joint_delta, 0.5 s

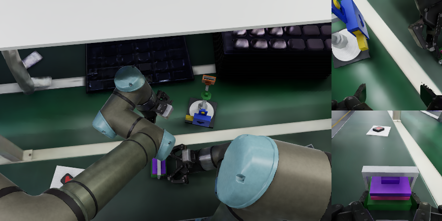R joints 69 -76 155 -148 -39 64, 320 -17 17, 8 81 -59, 100 -9 1, 67. L joints 51 -76 116 -141 -102 -93, 477 -22 105, 1 -27 -96, -81 56 -17, 88. Camera 72 2 1024, 43 -5 -90, -11 -99 0

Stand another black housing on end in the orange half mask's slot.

R500500500500500500491 L548643284628556820500
